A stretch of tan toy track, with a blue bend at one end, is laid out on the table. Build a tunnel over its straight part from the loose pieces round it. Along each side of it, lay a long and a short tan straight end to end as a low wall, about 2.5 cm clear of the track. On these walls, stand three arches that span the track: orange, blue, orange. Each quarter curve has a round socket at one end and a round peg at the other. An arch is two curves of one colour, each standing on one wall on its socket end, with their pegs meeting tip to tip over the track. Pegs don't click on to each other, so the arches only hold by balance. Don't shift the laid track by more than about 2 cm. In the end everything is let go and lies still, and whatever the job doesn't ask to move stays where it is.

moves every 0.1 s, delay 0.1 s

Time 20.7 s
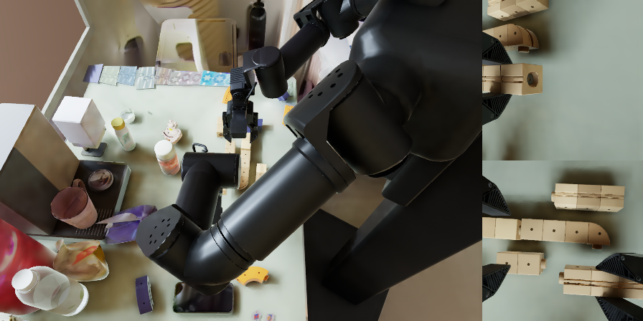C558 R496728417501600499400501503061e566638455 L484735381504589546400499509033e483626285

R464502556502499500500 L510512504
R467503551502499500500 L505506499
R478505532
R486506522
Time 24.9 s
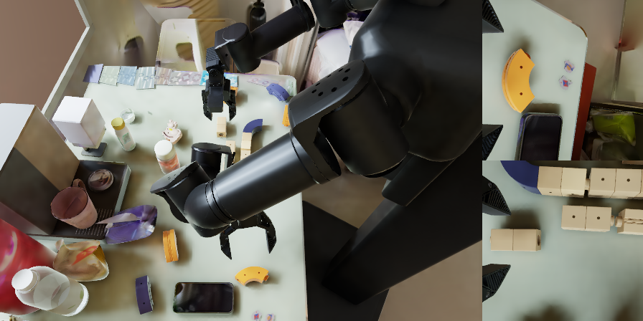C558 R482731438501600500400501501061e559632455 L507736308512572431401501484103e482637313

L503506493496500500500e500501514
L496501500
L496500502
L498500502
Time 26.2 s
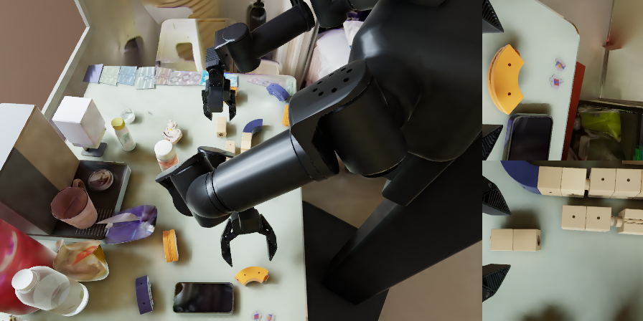C558 R481732439500600500400500501061e558633454 L506739306511571430401500485103e484639316

R502524497 L505518485
R503530497 L507521480
R504525498 L508516481e502502501
R503517497 L507511486e498498505
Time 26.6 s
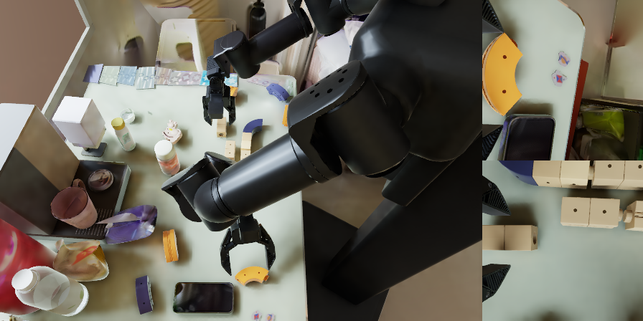C558 R482741439501600500400501501061e557634450 L509746300512570430401500483103e486641316

R501509497500499500488 L497505494
R501505497500499500488 L498502498
R501503498500500500465 L500501499500500501487
R501502498500500500470 L500500498500500500487
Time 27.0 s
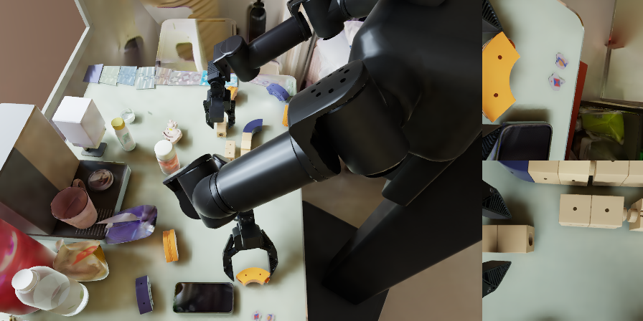C558 R482743439500600500400500501044e556635448 L508747299511571430401500484101e485640317

R501501498500500500480 L500500498500501500489
R501501498500500500491 L499500498500501500494
R501501498500500500491 L501500498500500500494
R501501499500500500491 L501500498500500500494
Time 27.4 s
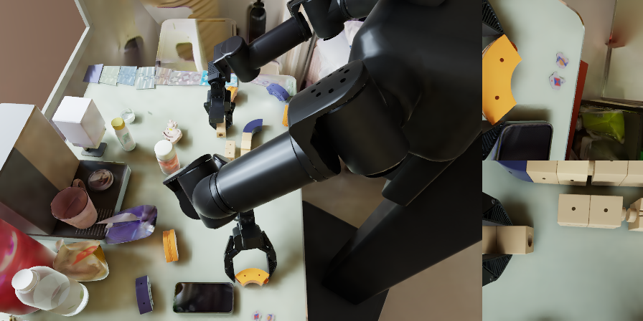C558 R482743438500600500400500501033e556635449 L508747299511571430401500485096e485640317

R501492499 L500491499500500500504e492492499
R501484499 L500483500e487486495
R514473492 L485476511514501503500
R527465484500501500490 L477474522528501504500
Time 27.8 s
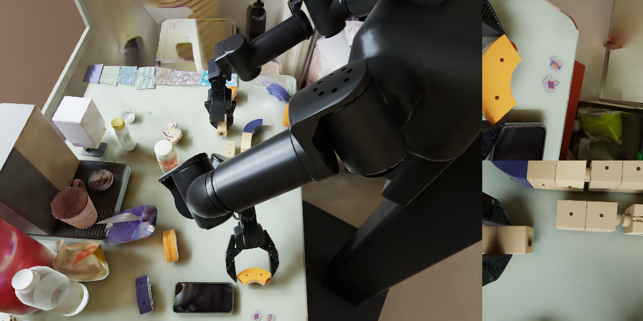C558 R484737437501600501400501502033e561635453 L508742301509576435401500486096e482633308

R545474470499502500490 L470479530538499505500
R555484463499503501490 L469489534541498506500
R540495473 L482491519526498504500
R541500472499501499490 L484494515525499503500
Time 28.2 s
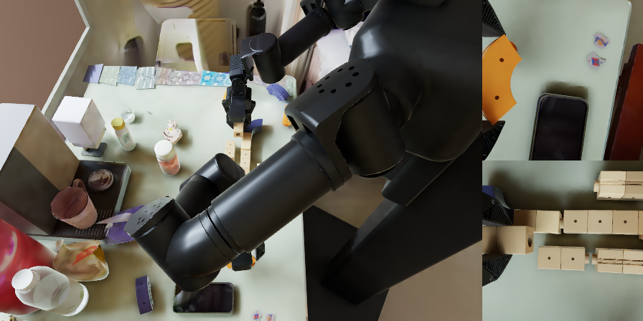C558 R502730426500600500400500505033e573637460 L497737312503598479401500486096e480616281

R525500485 L487499517521500502500
R541503471498500499490 L484496514527499503500
R539509470500503500490 L477502528536500505500
R529512474 L487500504522499503500
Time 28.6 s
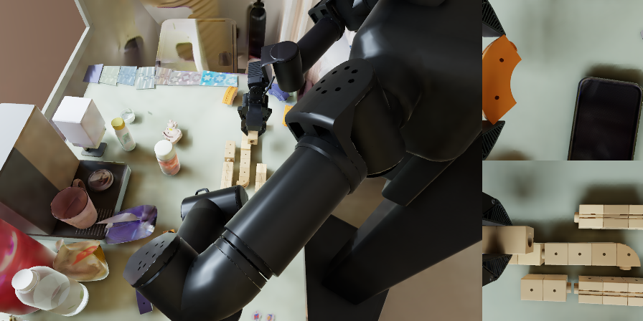C558 R515731417499600501400499509033e579640460 L487737327496597526401500487096e486607266

R523515474 L490504503520499502500
R512509485 L489502512520500502500
R507512485 L488507505520500502500
R497507497 L492506506516500502500
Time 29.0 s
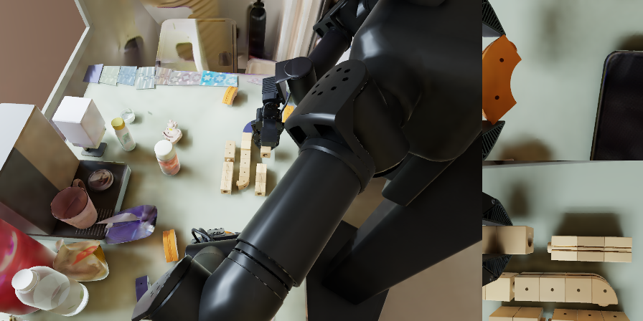C558 R521736410500600500400500509033e582644457 L481736333493583555401500487096e491605261

R496510496 L491510506517500502500
R496507497 L494506511516501502500
R498502498 L500516500506501501500
L504519500503501499500
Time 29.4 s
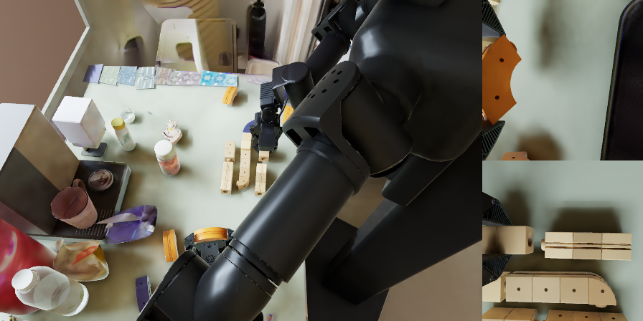C558 R520739409500600500400500509033e581645455 L477739335490572569401499487096e491612264

L503513501
L504506500
L502501501
hold
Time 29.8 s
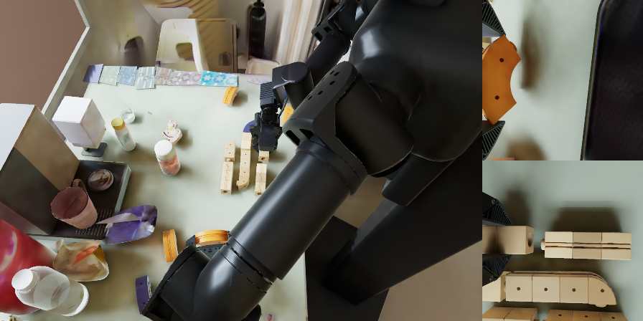C558 R520738409500600500400500509033e581645455 L478742335491571570401500487096e490616266

hold
R499502498 L502501501500500496500
R498503497 L502501500500500493500
R498506495 L499502500501500494500
R498508494 L497502502501499496500
R499508495 L498504502500500497500
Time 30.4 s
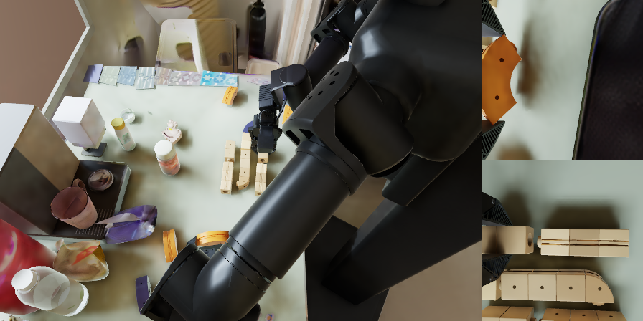C558 R519741407500600500400500509033e580646453 L478743335498571571401510487096e490617267

R500508497 L500504501
R500506499 L499503501
R500505499 L500502501
R500502500
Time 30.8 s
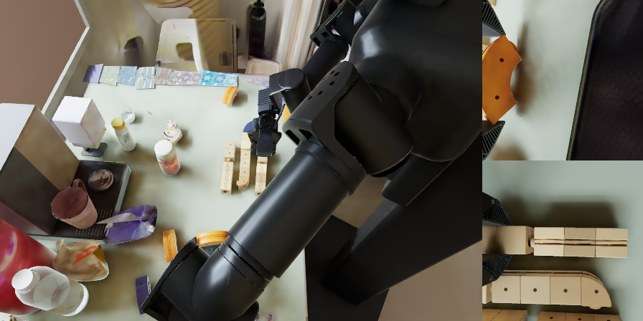C558 R519743407500600500400500509033e580647452 L478744335499571570401511487096e490618268

hold
R500500500500501500514 L500500501501500500514
R500500500500501500508 L500500501501500500506
R501500500500501500505 L500500500500500499505
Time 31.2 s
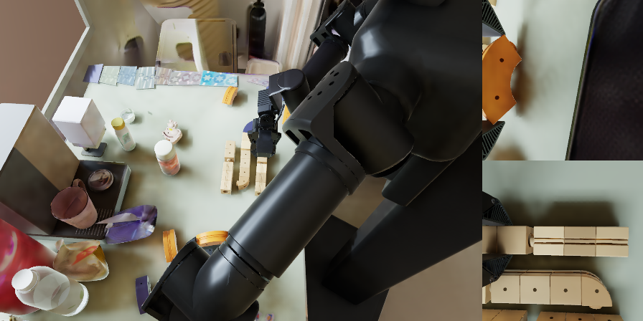C558 R519743407500600500400500509040e580647451 L478745335498571571401511487099e490618268

R500500500
hold
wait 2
R500495500 L499495497
R500489500 L499491493
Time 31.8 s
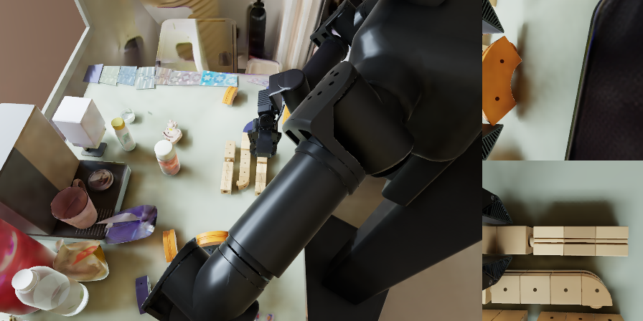C558 R519742407500600500401500510040e580647452 L478744335499570571401511487102e490617267

R500480501 L500484488
R501475502 L501479485
R500473501 L500477484
R500474501 L500478484
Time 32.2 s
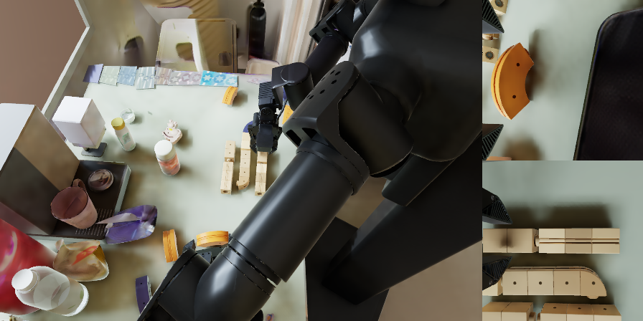C558 R519733407500600500401500510040e579644455 L479736330499570571401511488102e492610262

R493477516500501500522 L501481488494491496460
R487479531500502500522 L503483491489483491460
R478486551501505501516 L503482502488475488464
R474493560501506501506 L501487506486469488479
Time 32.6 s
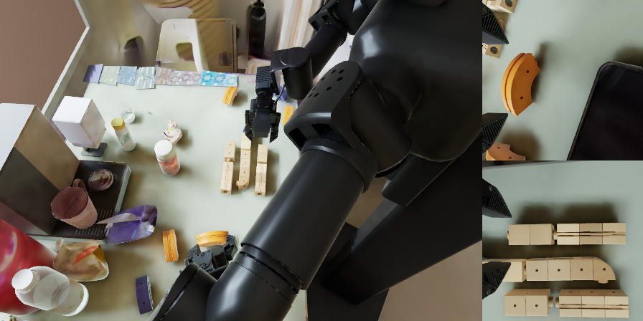C558 R515726416501600499401501513060e579640461 L479731325492581558409519462067e494601257

R473498567501507500500 L506490511486468489494
R472499567501507500500 L506492512487467491500
R472500568501508501500 L507494513489466493500
R473500567501508501500 L508497513490466495500
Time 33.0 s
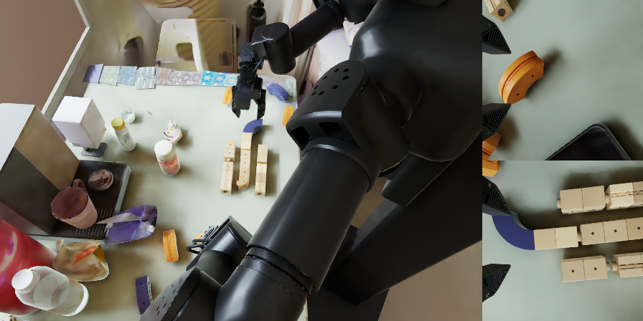C558 R503726445501600499403501523061e578633466 L480728327478593529451515414062e493600258

R474501567501508500500 L510499513491465498500
R473501565501507500500 L514501512491464499500
R475502558501506501500 L519504510493469500500
R478503551501506501500 L517505511495474502500e500543520
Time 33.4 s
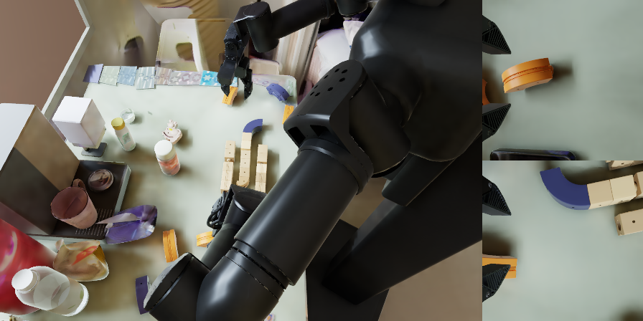C558 R494727467500600499405500531061e573630467 L480727329467594505495503400062e491609263

R486506535501504500500 L516509507497483501500e505535514
R490507521 L516512504498489499500
R496504508 L510509499498495499500
R499501503 L505503503
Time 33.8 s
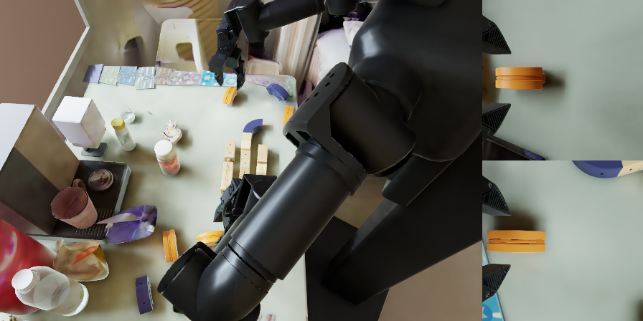C558 R489730477500600500406500534061e567629465 L483730331465594495513500401062e490619268

L503502500
L502501500
L502501500
L502501500
L502501500
hold
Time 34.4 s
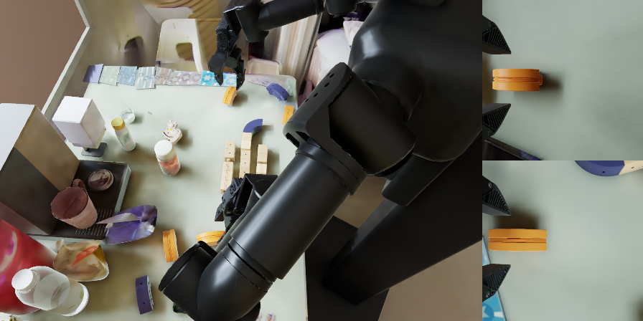C558 R489730477500600500406500534061e566629464 L484730331466594495513500401062e491620269

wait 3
R500507500 L498507499
R500513500 L495513499
R502522499 L493520498
R502528499 L491525499
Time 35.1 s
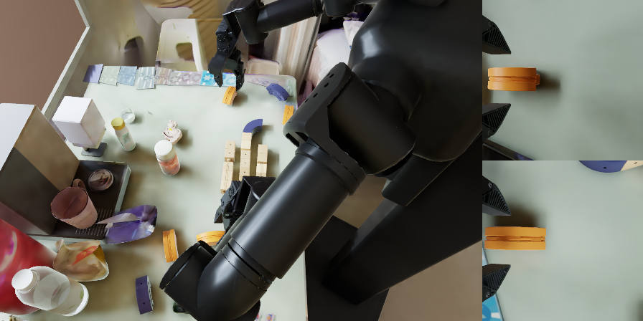C558 R489734477499600500406499534061e564630462 L482735331466594495513500401062e491622270

R503524499 L492521498
R503517499 L494515499
R502510500499501499488 L497508500
R502505500499501499488 L499504500
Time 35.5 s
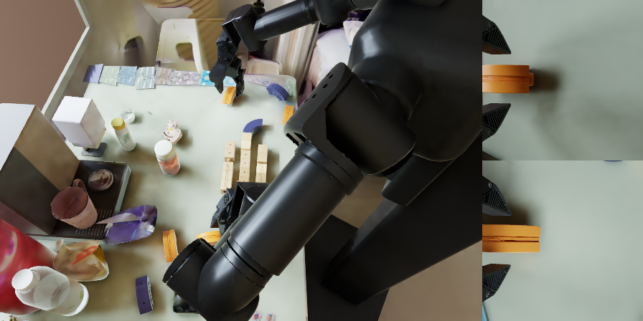C558 R489742477500600499406501534059e560632457 L480742330466594495513500401062e491624272

R500501501500501500465 L500501501500501500461
R499500500500500500471 L500500500500501500461
R500500500500500500480 L500500500500500500470
R500500500500500500491 L500500500500500500488
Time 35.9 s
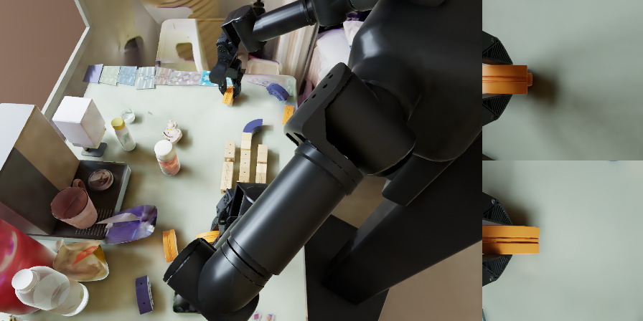C558 R489742477501600499406501534033e559632456 L480742331466594495513500401033e491625272

R500500500500500500491 L500500500500500500491
R501500501500500500491 L500500500500500500490
L500500500500500500490
R501493500 L500491500
R500486499 L500483500
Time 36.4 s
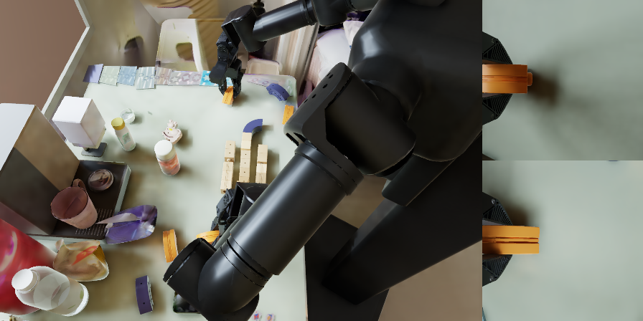C558 R490740477501600499406501534033e564631460 L480740331466594495513500401033e490623272

R504476490501493504490 L500471517500501495490
R509468481501485507490 L501463534500502491490
R519473465502475510490 L495465560502504487490
R524481456505469513490 L497473571501505483490
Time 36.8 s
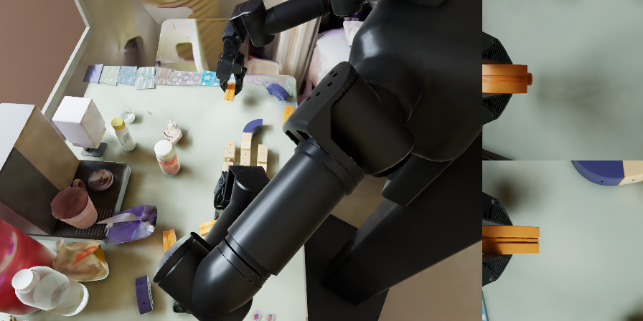C558 R492730470490600502402490515033e576629468 L484731340482598493509495401033e486622276

R530491447506466512490 L493478581502505484490e481517545
R530494447507466512490 L495482582503505484490e484521552
R530495447509466512490 L500486580503504482490
R531496448511467512490 L500485579502505482490
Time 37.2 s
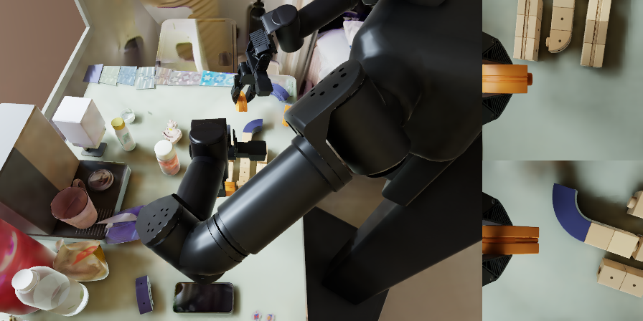C558 R501725450469595505411472464033e593627475 L486724370510599494501494400033e480627295

R531497446512468511490 L500486580503505482490
R531497447514468511490 L502488580503504482490
R530497446516469511490e519508495 L508498569502504484490
R531498446517471511490e516511492 L514507560502503486490e521511577
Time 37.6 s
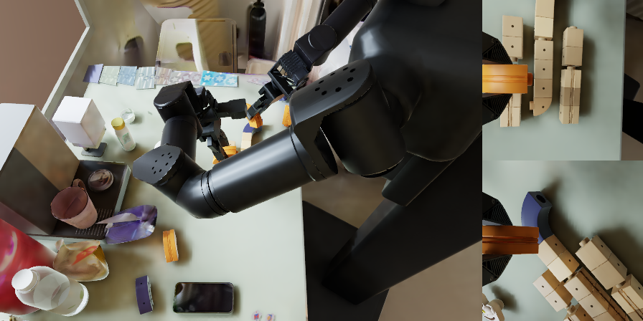C558 R512722428446584507449474418033e602628475 L489722402538592496492499400033e479632324

R530501445518472510490 L515513533501502492490e520511546
R527502445520472510490 L516516513
R512507452518477508490 L510511500
R501513461516482506490 L505504499
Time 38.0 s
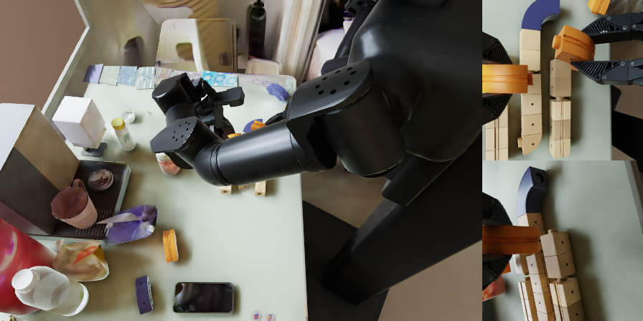C558 R519723411433574507481493402033e602633471 L494726408542591496491500400033e483634337

R490512480509490504490
R489512493502497501490
R491506501
R495501501
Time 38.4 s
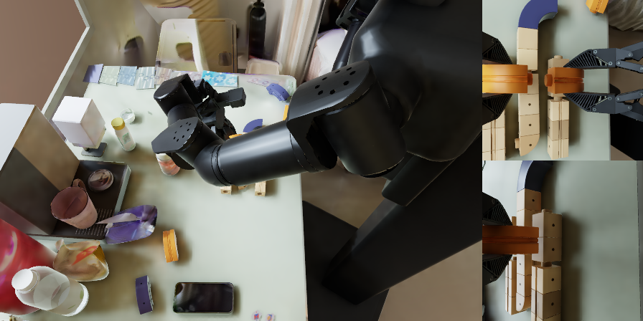C558 R516727406430571507490500400033e597638467 L494726408542591496491500400033e484634337

hold
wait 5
R498502500500500499490 L501502500
R497504500 L502504500
R496505501 L503505499
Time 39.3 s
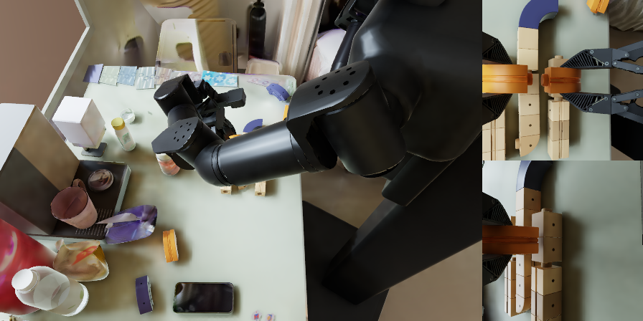C558 R515728406430571507490500401033e596638466 L494727408542591496491500400033e484635337

R498506501 L504506499
R499505500 L503505500
R499504500 L503503500
R499502500 L502502500
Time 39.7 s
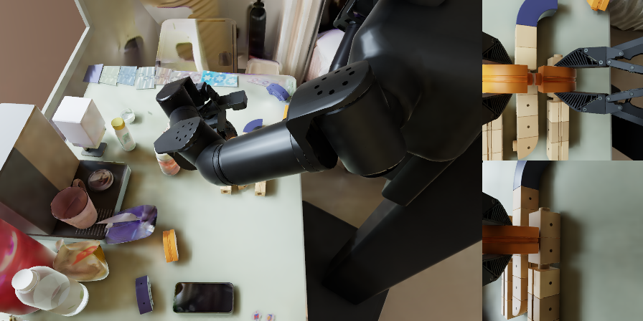C558 R514730406430571507490500400033e596639466 L495729407542591496491500400033e485635338

R499502500 L501502500
L501501500
hold
R500500500500500499514 L501500500500499500514
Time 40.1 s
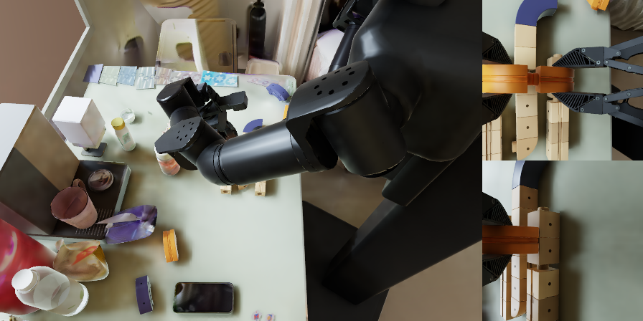C558 R513730406430571507490500401033e595639465 L495729407542591496491500400033e485635338

R500500500499500499509 L501500500500499500509
R499499500500499500507 L500500499500500500506
hold
hold
